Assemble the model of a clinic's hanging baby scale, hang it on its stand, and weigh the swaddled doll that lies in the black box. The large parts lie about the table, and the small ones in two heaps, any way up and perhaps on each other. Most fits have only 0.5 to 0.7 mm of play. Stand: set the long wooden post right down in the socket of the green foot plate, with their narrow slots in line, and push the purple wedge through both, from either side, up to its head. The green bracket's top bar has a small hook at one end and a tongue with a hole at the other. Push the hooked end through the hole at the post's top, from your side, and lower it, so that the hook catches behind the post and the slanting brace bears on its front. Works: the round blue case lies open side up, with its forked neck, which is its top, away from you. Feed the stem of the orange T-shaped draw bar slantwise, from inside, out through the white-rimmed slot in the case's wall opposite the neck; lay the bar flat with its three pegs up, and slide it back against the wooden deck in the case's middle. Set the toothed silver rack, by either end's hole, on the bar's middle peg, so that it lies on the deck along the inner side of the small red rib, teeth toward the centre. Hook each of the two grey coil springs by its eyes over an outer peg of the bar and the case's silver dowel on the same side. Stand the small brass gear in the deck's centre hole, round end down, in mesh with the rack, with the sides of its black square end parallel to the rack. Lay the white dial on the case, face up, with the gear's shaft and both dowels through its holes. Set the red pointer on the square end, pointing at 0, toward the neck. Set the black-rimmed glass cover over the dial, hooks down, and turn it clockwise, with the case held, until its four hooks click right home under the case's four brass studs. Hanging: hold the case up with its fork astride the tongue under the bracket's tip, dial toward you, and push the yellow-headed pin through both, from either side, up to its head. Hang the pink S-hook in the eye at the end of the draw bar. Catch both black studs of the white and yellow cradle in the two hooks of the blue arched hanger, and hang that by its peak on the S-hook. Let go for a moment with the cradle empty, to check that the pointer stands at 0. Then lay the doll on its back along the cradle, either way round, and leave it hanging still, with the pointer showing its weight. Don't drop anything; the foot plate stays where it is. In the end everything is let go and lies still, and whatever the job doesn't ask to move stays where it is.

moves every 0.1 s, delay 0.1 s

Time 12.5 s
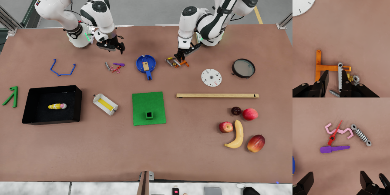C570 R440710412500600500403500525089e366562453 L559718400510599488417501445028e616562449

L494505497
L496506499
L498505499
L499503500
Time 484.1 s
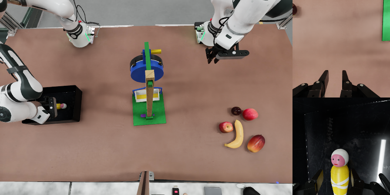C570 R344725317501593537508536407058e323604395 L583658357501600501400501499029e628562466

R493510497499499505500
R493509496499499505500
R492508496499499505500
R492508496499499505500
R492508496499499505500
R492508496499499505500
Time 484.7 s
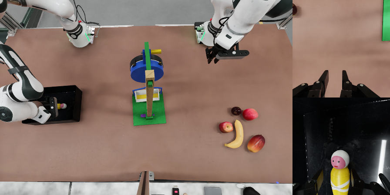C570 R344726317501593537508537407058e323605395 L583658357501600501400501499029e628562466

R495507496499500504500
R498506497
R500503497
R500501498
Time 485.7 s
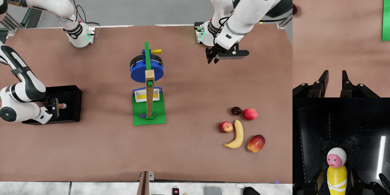C570 R342729316497593536506536407058e323606394 L583658357501600501400501499029e628562466

hold
hold
hold
R500499501501499500460
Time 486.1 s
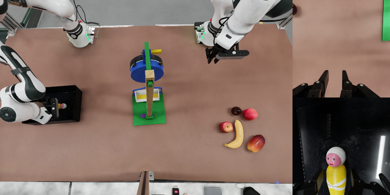C570 R342729316497593535506536407058e323606394 L583658357501600501400501499029e628562466

R500499501501500499460
R500499501501500499460
R500499501501500499460
R500499501501500499460
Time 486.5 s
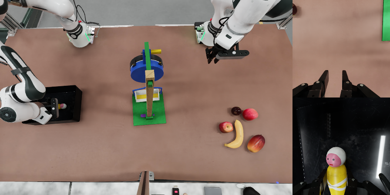C570 R342729316497593536506536407040e323606394 L583658357501600501400501499029e628562466

R501499501501499499460
hold
hold
hold
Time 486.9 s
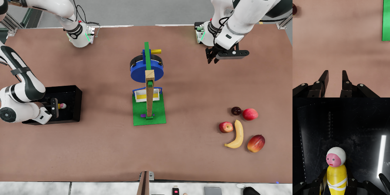C570 R342728316497593536506536407040e323606394 L583658357501600501400501499029e628562466

hold
hold
hold
hold
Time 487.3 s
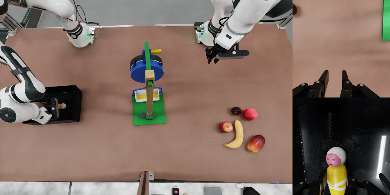C570 R342728316497593536507536407040e323606394 L583658357501600501400501499029e628562466

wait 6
R501497499
R501494498
R501486495
R501479493
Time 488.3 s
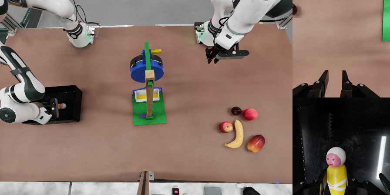C570 R342728316497593536507537407040e323606394 L583658357501600501400501499029e628562466

R501469490
R500461488
R500452490499499501490
R500446493498498501490
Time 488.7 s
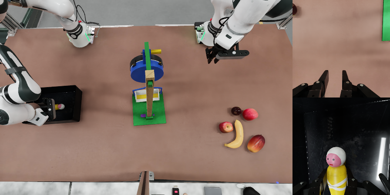C570 R343720313499593537508537407040e324605394 L583658357501600501400501499029e628562466

R506445502496492499490
R512447511495486497490
R523457524492477495490e510447540
R531468537490470493490e510441550
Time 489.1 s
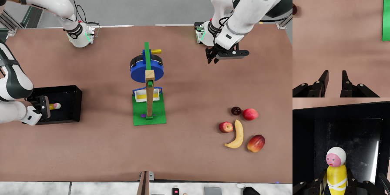C570 R348705310500594533517533407040e326598398 L583658357501600501400501499029e628562466

R540480548487463493490
R544488557486460494490
R548494564485458496490
R549498567485457497490
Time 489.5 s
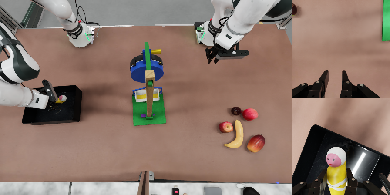C570 R364696317503598521554516417040e328586409 L583658357501600501400501499029e628562466

R550501566485456499490
R549504564485457501490e536457560
R550507558485457503490e528468550
R552510552484457504490
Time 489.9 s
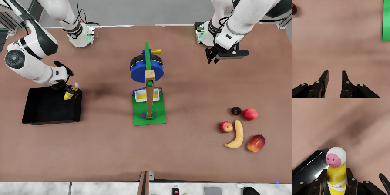C570 R385692333504600506586500449040e331574425 L583658357501600501400501499029e628562466

R554512543484456506490
R558512534482456507490
R563511525482455507490
R568510519482455508490e530493494
